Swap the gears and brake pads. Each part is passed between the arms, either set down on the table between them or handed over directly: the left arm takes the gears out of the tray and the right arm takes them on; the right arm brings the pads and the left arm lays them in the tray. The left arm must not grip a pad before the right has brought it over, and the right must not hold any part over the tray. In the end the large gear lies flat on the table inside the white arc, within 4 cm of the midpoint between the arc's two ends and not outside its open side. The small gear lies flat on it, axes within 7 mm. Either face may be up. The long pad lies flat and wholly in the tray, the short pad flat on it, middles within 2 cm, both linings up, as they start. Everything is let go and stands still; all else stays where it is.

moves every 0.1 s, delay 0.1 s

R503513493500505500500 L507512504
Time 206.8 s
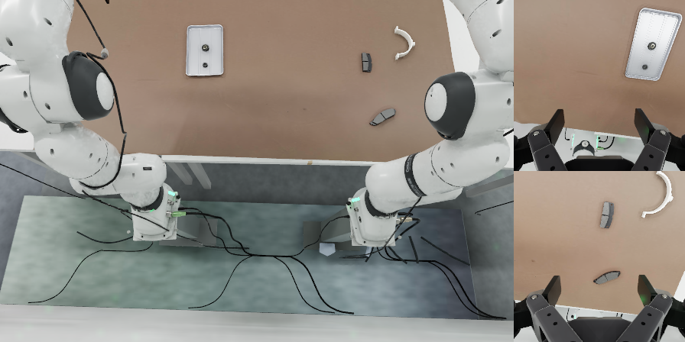C574 R603679431503600495599498515087e608629318 L401690431505599491598497519087e405630320

R505526485501511500500 L515524508501500500500
R508537478501516500500 L522536513
R507530478502513500500 L519531512
R507529472502514500492 L521532512501499501489
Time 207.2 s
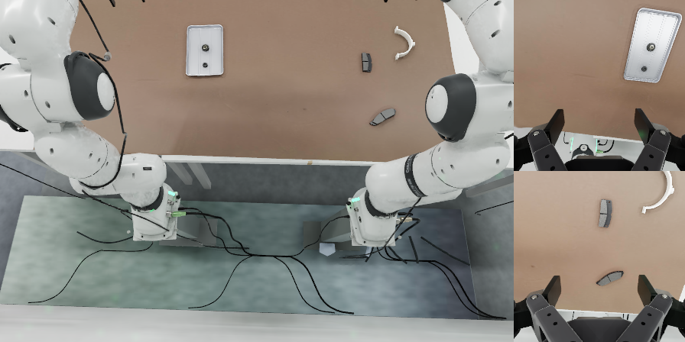C574 R605686430503600494600498506087e609628316 L404695433504600491598497518087e405630320

R507530470503516500492 L521533513502498501489
R508535468503518500492 L524536515503498501490
R507527473503514501500 L519529511
R507529472503514501500 L519530511502498501494
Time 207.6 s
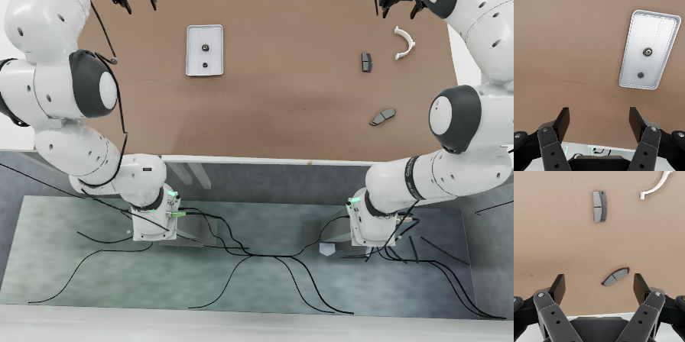C574 R607697423503600494599496490079e609627309 L411706437504600492598498518076e406631323

R507531471504516501500 L519532512502498501494
R507536469504518501500 L522536514502498501495
R505527474503514502500 L518529511
R505528473503515502492 L519531512501499502494
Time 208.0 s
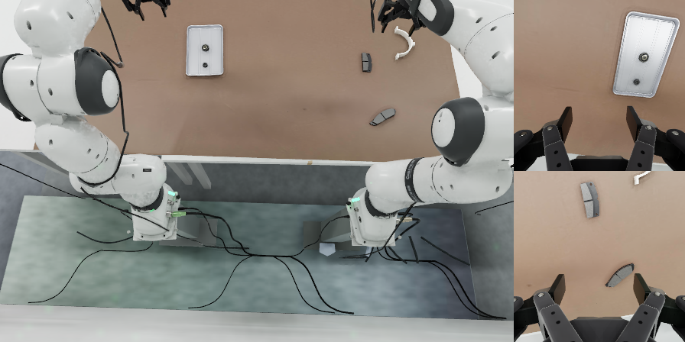C574 R609707417504600495597495477079e609627303 L417716439504600494598497518071e407631325

R505529473503517502492 L519532514502499502494
R505535471504519502492 L521536516502499502495
R503527475503515502500 L516529512502499502500
R503528474504515502495 L516531513502499503493
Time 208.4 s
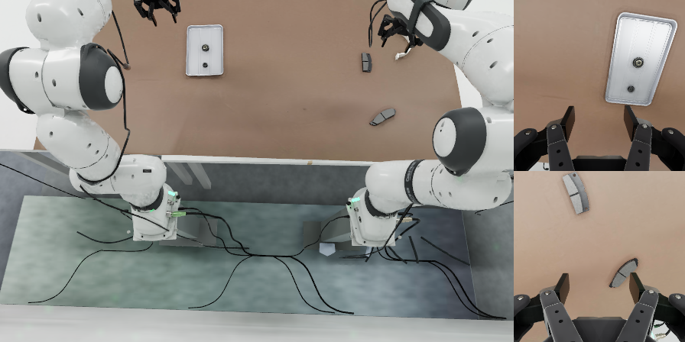C574 R612717412504600495593495462071e608627298 L423725442504600494598497518065e408633330

R503529473504516502495 L517532514502499503493
R504533471504519502500 L519536516503499503494
R503525476503515502500 L515529513502499503500
R503526475504515502500 L515531513502499504500
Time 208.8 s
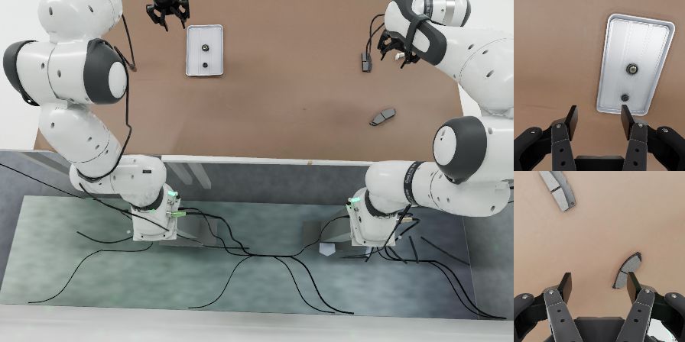C574 R614727405503600495586495449066e608627294 L429734445504600496598496518058e409635334

R503528475504516502500 L516533514502499504500
R504533472504519502500 L519537516503499504500
R503525477503515502500 L515529514502499503500
R503526476504515501500 L516531514502499503500
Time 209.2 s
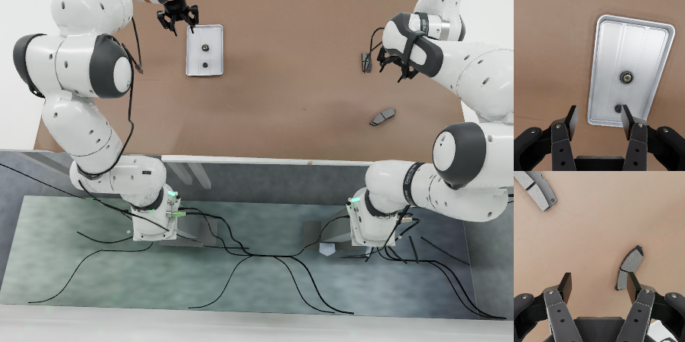C574 R616737400502600496578496437066e608627291 L435744448503600497598497518058e410637340

R504528476504516501500 L516532516503499503500
R504531475504518501500 L518534518503499503500
R503524478504515501500 L516528515502499503500
R502521480503514501500 L511521513502499503500
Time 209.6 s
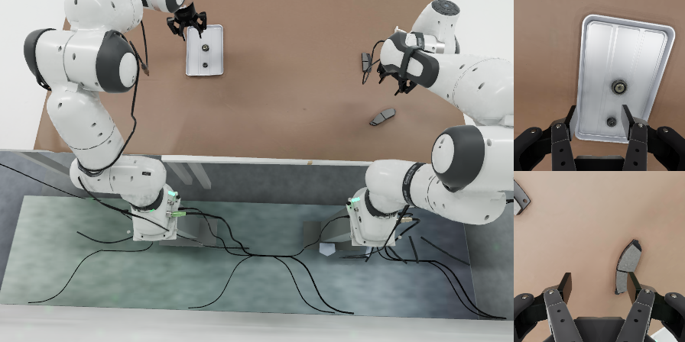C574 R618747394501600497568497427066e607627290 L440753450503600498598498518058e411640344

R502517482503513501500 L506512513502499503500
R501515484503512501500 L503506512502499503500
R501513486504510501500 L502503511502500503500
R501510488504509500500 L502503510502500502500
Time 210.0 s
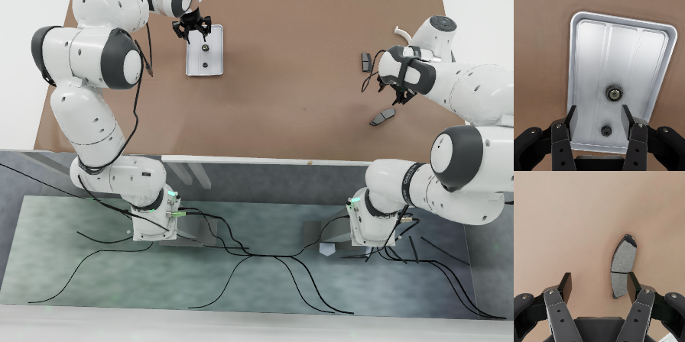C574 R619753390500600497561497420066e607628289 L442756451502600498598498518058e412641347

R500507489503508500500 L503504510502499502500
R500505491503507500500 L503504510502499502500
R500504492503507501500 L503505510
R500504493503507501500 L503504510
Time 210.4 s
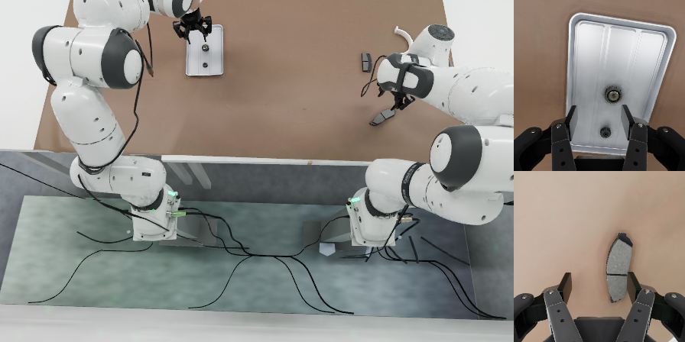C574 R619757388500600497556497417066e606628289 L442757452502600498598498518058e412642348

R499502494503505500500 L502503509
R499501494503505500500 L501502509502499502500
R499501495503505500500 L501502509502499502500
R499499496503504500500 L501502509502499502500
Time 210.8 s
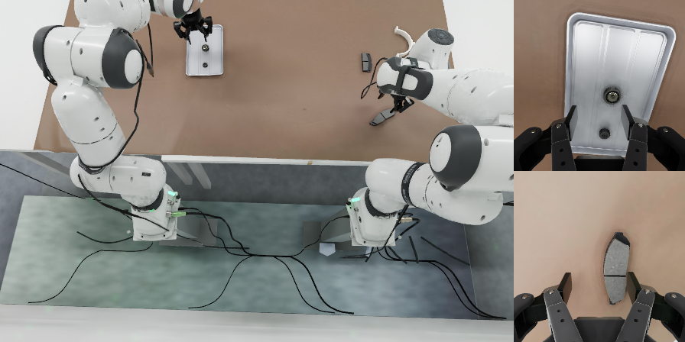C574 R620759386500600498554498416066e606628289 L442757452502600499598498519058e413642348

R499498497503503500500 L501502507
R498497497503503500500 L501502505
R498496497503503500500 L500501503
R498496497502503500500
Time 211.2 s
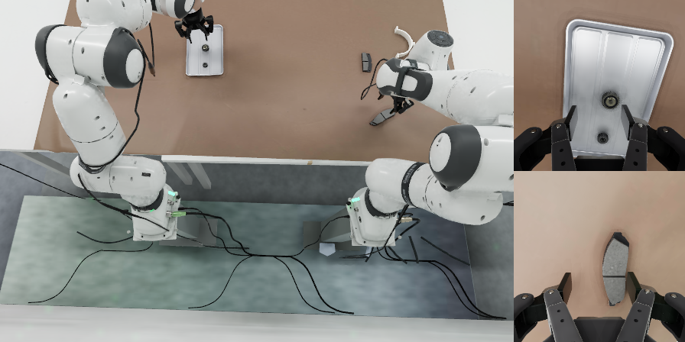C574 R620759386500600498553498415066e606628289 L443758454501600500598499519058e413643349

R498496498502503501500
R499496498502502500500
R500497498
R500498498
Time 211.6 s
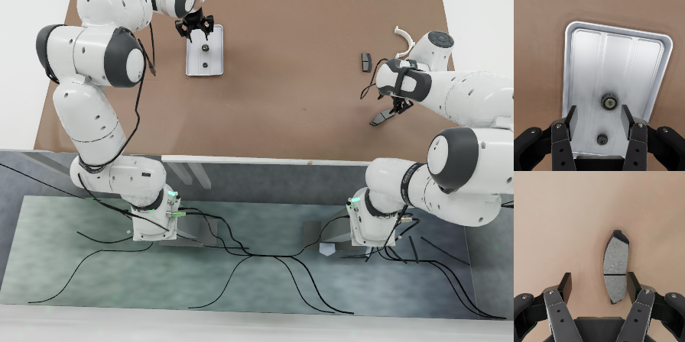C574 R619758386500600499552499414066e605628288 L443758454501600500598499519058e413643349

hold
hold
hold
hold
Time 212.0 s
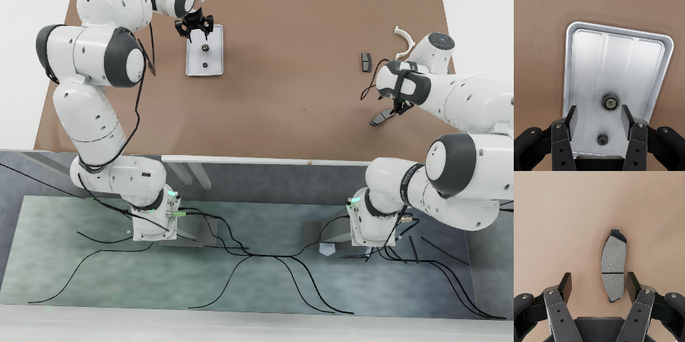C574 R619758385500600500551500414066e604628286 L443758454501600500598499519058e413643349

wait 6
R503507492 L510505498
R507513482 L520511496
R507523482 L519521497
R507530485 L515531498
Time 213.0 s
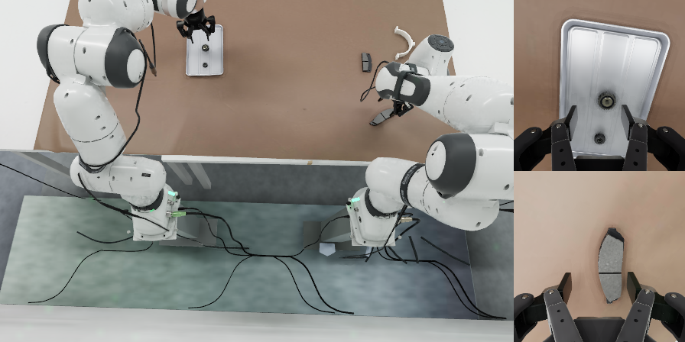C574 R620761383501600500551499414066e604628286 L446759453500600500598500519058e414643350

R505527491 L507533500
R503524495 L501530502
R503517499 L499520503
R502511501 L499512502
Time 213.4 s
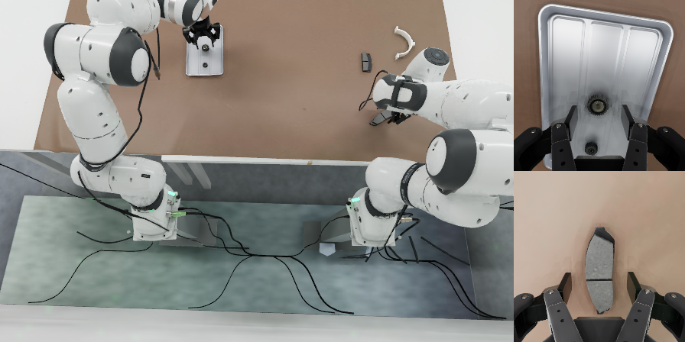C574 R621767380501600501550500413066e605628288 L448767453500600500598500519058e415645352

R502507501 L500506502
R502504501 L501503502
R502503501 L500503502
R502503501 L500503502
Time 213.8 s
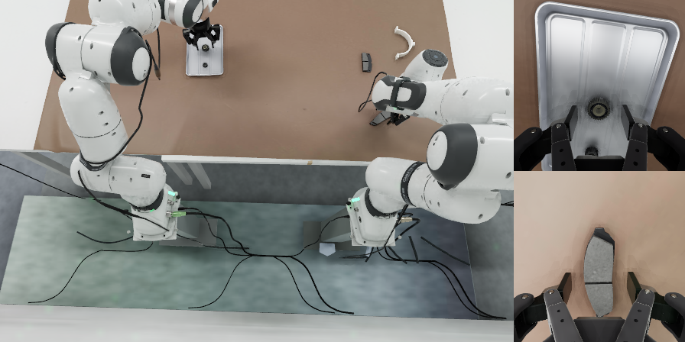C574 R620768380501600500550500413066e605627290 L448767453500600500598500519058e415646353

R502503502499499501460 L500503501
R502503502500499501460 L501503501
R502502502500499501460 L501503501
R501500502500500501460 L500503501
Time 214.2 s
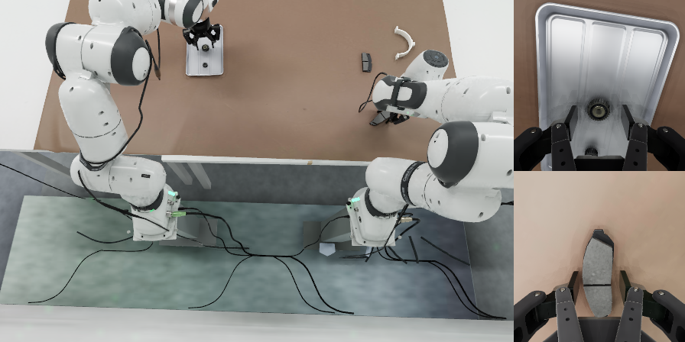C574 R621769380501600500551500414034e606627291 L448768453500600500598500519058e415646353

R500499501500500501465
R499499501500500500465
R499499501499500500465
hold
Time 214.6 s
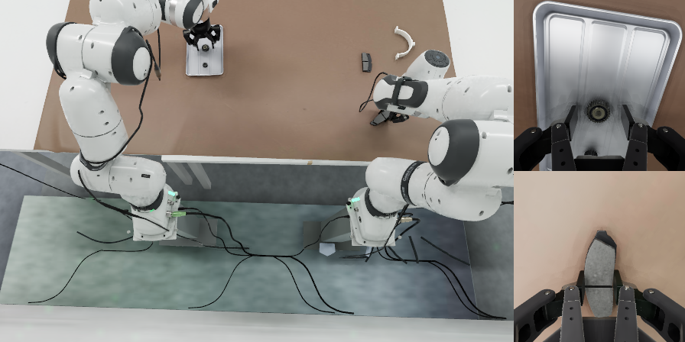C574 R621769380500600500551500414035e606627292 L448768453500600500598500519058e415646353

hold
hold
hold
L500499501500500500460
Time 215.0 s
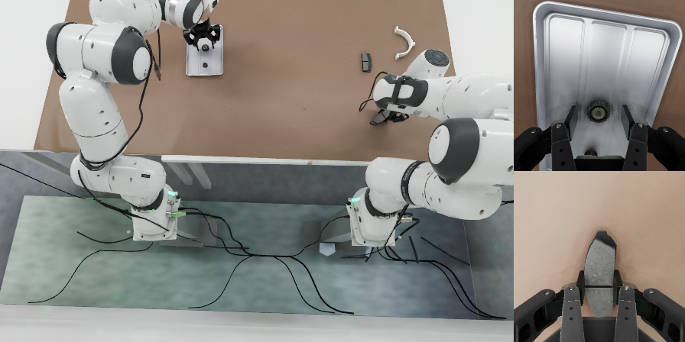C574 R621769381500600500551500414035e606627292 L448768453500600500598500519058e415646353

R499499498 L500499500500500500460
R499500498 L500499500500500500460
L500499500499500500460
L500499500499500500471
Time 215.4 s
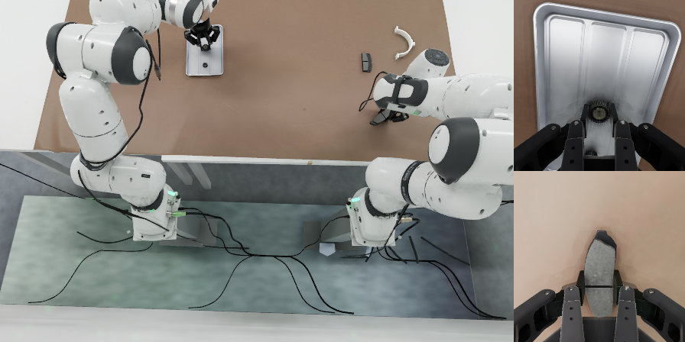C574 R621769381500600500551500414035e606627292 L448768453500600500598500519029e415646353

L500499500499500500471
L500500499499500500471
hold
hold
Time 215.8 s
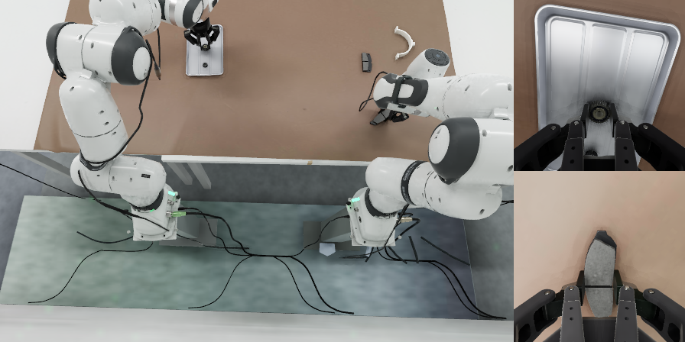C574 R621769381500600500551500414035e606627292 L448768454500600500598500519029e415646353

hold
hold
hold
hold
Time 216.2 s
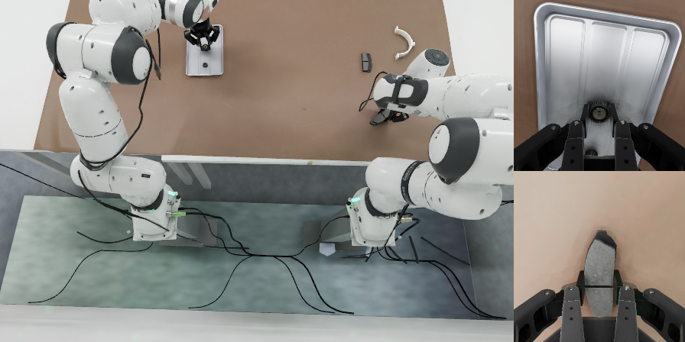C574 R621769381500600500551500414035e606627292 L448768453500600500598500519029e415646353

R499487499500499500490 L501494500
R498474499 L501488500
R485468503501495500490 L510479497
R473463510503492499490 L519472494
R463464513505489499490 L527466491
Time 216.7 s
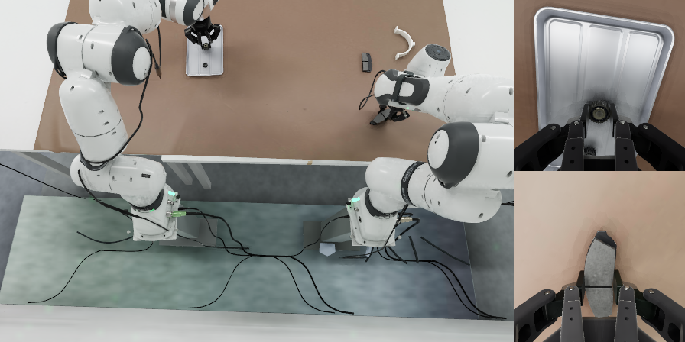C574 R618764380499600496554497416035e605628289 L450765454501600499598500519029e415646353

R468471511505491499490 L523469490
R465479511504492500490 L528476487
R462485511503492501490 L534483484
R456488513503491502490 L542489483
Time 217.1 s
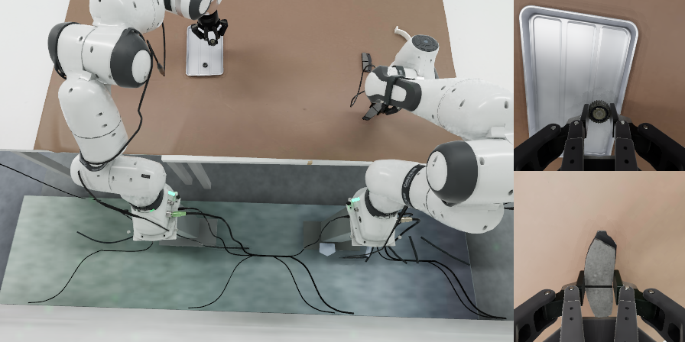C574 R608759383501600498563497423035e605628284 L459759452501600499598499519029e417645352

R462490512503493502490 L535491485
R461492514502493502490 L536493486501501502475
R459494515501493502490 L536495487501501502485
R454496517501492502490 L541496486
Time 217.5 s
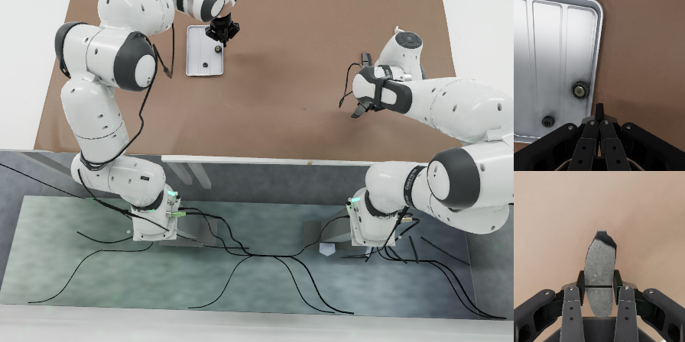C574 R596757385502600499570498429035e605628284 L471757448501600499598499519000e420645351

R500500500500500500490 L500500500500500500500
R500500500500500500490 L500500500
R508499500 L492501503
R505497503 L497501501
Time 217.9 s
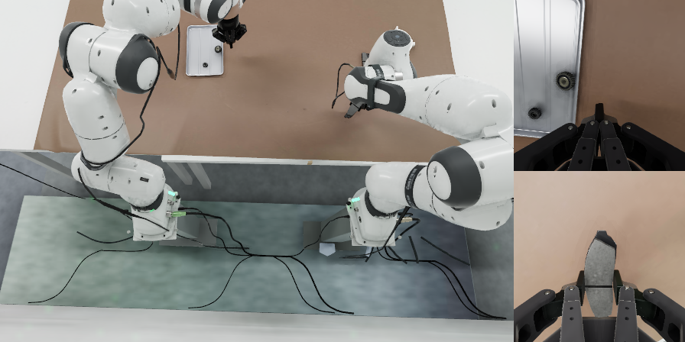C574 R592757384502600498572497431035e605628286 L474757447501600500598500520000e421645350

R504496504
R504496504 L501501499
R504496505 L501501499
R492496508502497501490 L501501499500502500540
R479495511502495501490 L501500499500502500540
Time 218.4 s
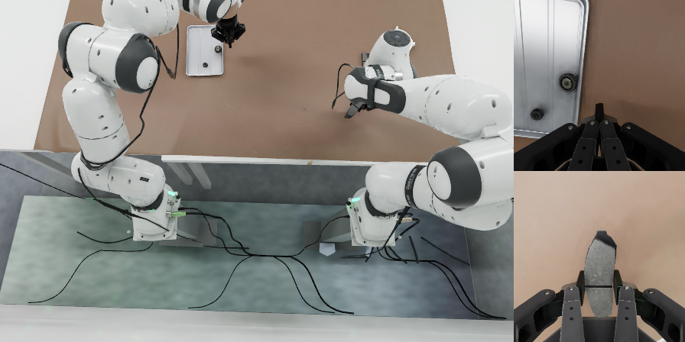C574 R592757384502600498572497431035e605628286 L474757447500600500598500520001e421645350

R466495514502491501490 L498500500500493500540
R455495517502489501490 L494500501500484500539
R449498518501489502490 L492500502500476499527
R447500519500489502490 L492499502500472499514
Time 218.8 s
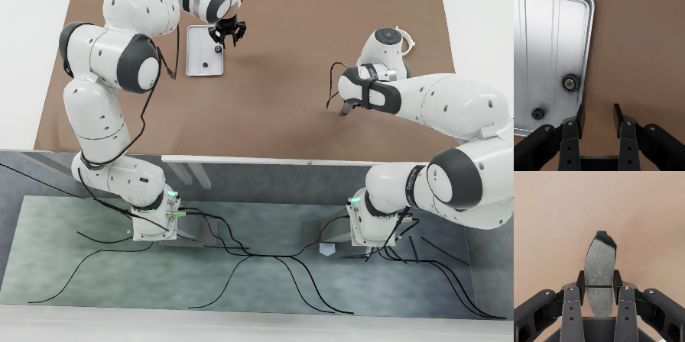C574 R583755387503600500579498439035e604628288 L472757448499600500596501528052e422645350

R446501519500490502490 L492499501500471498500
R446502520500490503490 L493499501500470498500
R446502520500491503490 L493499500500470498500
R446502520500491502490 L493499500500470498500
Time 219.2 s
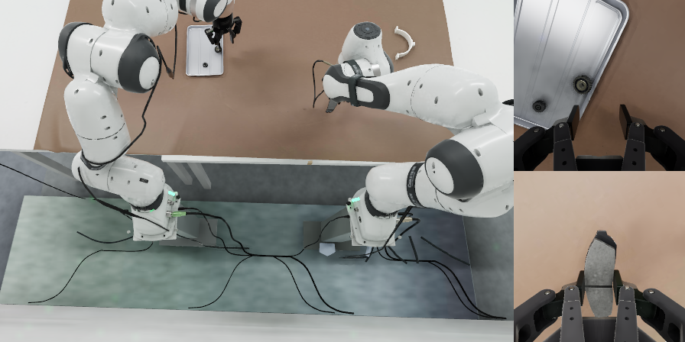C574 R569754390502600500585498448035e603627294 L468758450499600499585501553054e421645350

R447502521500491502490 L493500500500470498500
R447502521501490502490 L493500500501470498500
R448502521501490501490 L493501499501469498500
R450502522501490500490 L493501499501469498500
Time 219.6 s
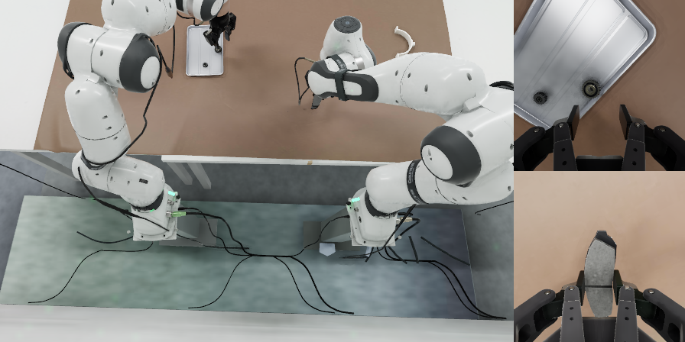C574 R556754393500600500590500456035e601627301 L465758451499600499569501572054e421645350

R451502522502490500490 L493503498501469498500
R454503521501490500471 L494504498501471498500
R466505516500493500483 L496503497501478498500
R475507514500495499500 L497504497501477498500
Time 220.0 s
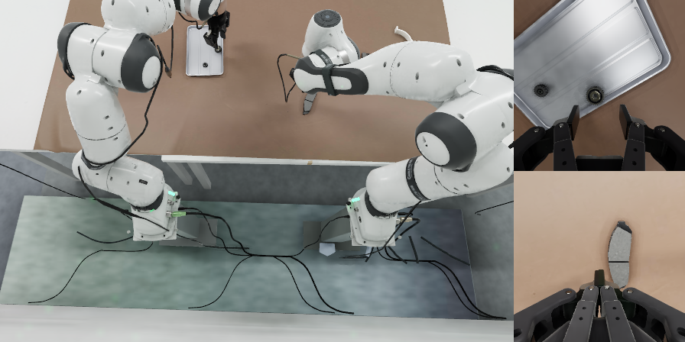C574 R541752398499600502594502466000e599628309 L462759452498600499546501589054e422645350

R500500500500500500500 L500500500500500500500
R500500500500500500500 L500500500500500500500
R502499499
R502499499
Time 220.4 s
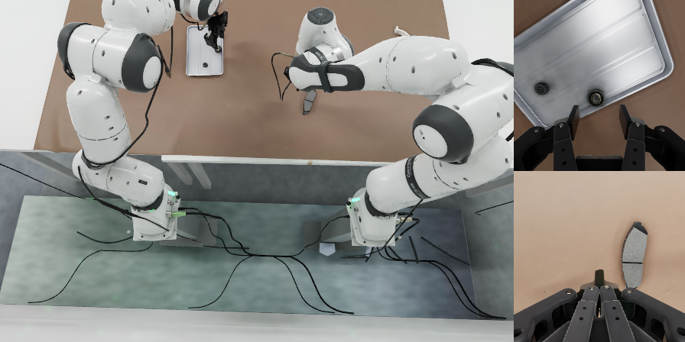C574 R539752399498600502595502468000e599628312 L462759452498600500543501590054e422645350

R502499499
R502499499
R515501500500500500514 L497502500500491500500
R527502500500500500508 L495505499500483499500
R542504501500500499535 L495508499500476499500
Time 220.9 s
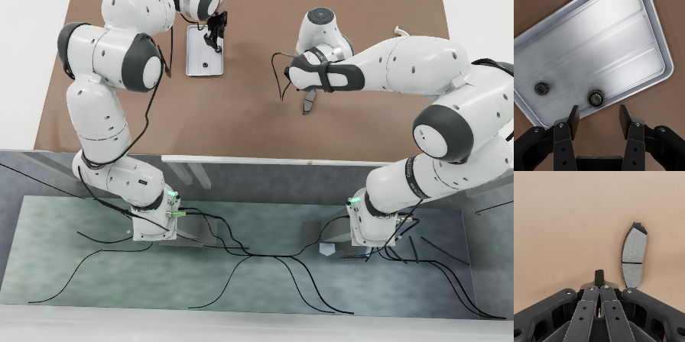C574 R540753399498600501594502467012e599628312 L461759452498600500538501593054e422645350

R552504501500500499523 L496511497501472498500
R541502499500500500526 L500509496501479498500
R540502498500500500535 L501510496501479498500
R538502497500499501523 L502510495501478498500
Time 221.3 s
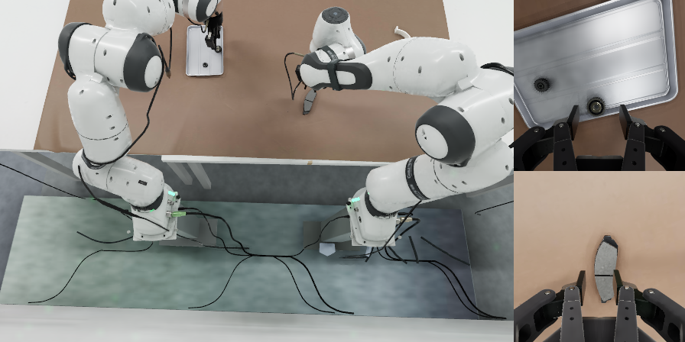C574 R552754400500600500594500467035e601628310 L459761453498600499517501599054e422646351

R533502497500499501521 L502509496501480497500
R532502498500499501515 L503511496501484497500
R529502498501500501506 L503511496501488498500
R525502498501500501507 L503511496501490498500
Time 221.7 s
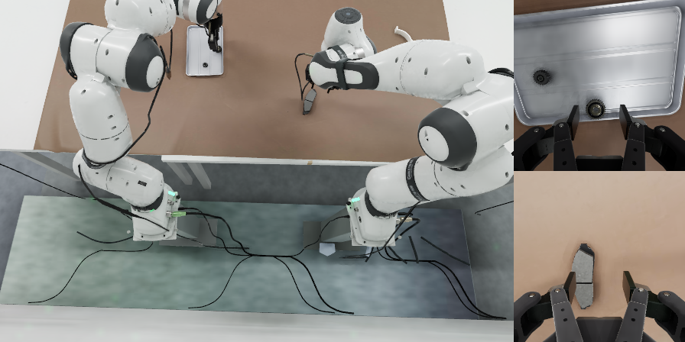C574 R561755400501600500594499467063e602627307 L459763453498600499502501600054e423646351

R523502498 L503510496501492498500
R519501499 L503509496501493498500
R515501499 L503507497501494498500
R513501499 L503507497501495498500
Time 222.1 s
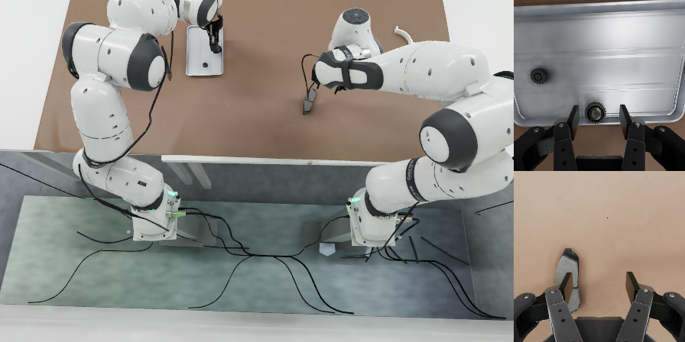C574 R566755400501600499594498467064e602627306 L459766453498600499498501600054e423647352

R513501499 L503507496501496498500
R513501500 L503507496501496498500
R514501500 L503508496500496498500
R512501500 L503507496500496498500
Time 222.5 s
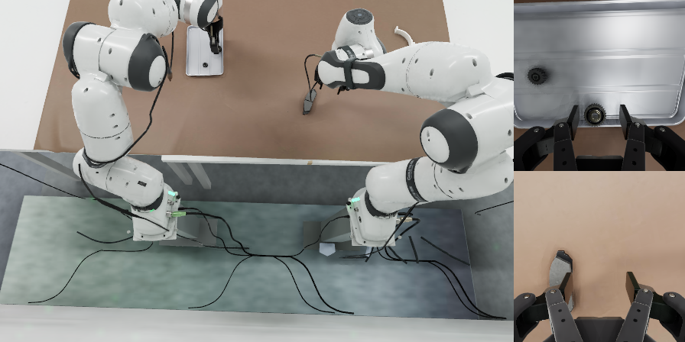C574 R568756400502600499594498467064e603627306 L459767453498600499497501600054e423647352

R510500500 L503505497501496498500
R507500500 L503504497501497498500
R505500500 L503503497501497498500
R505500500 L503502497501497498500
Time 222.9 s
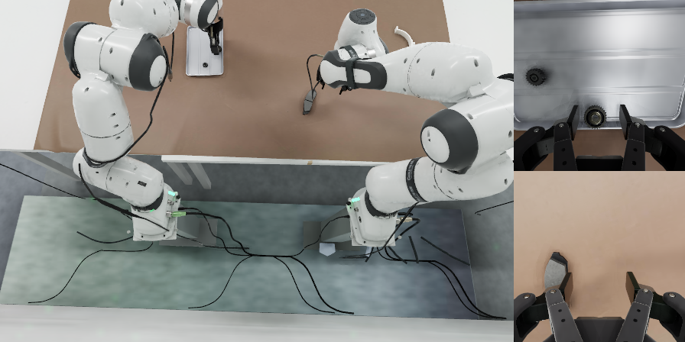C574 R570756400502600499594498467064e603627305 L459768453498600499497501600054e424647353

R505500500 L503502497501497498500
R504500500 L502502496501497498500
R503500500 L501501496500498499460
L500499497500499499460
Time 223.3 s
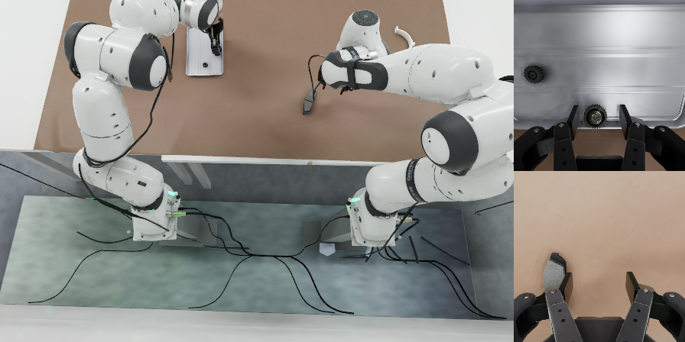C574 R571756400500600500594500467064e603627304 L460768452500600500494500600052e424647353

L500499497500499500460
L499498495500499500464
L499499495500500500471
L499499495500500500471
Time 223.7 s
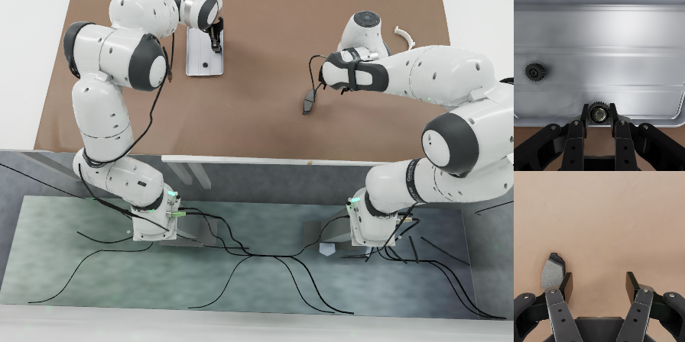C574 R571755400500600501594500467064e603627303 L460768453500600500494500600029e423647352

L499499495500500500471
L499499495
L499499495
L499499495
L499499495
L499499495
L499499496
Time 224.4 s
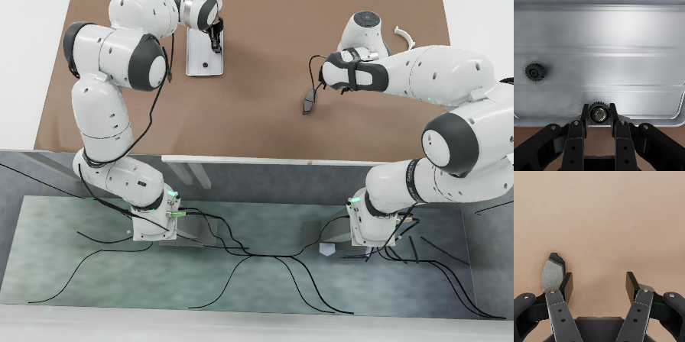C574 R571755400500600501594500467064e603627303 L460768452500600501494499600029e423647352

L499499497
L499499498
hold
hold
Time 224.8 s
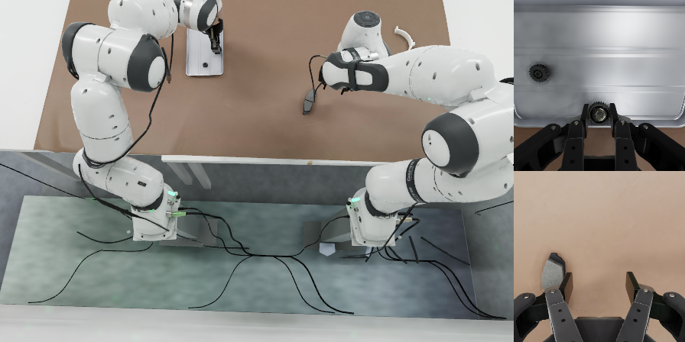C574 R571755400500600501594500467064e603627303 L460768451500600500494500600029e423646351

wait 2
R487501498 L500486500499502500490
R475501495 L501474500499503500490
R461504492499502500500 L514467499500509500490
R452507491499503500500 L527464498501515499490
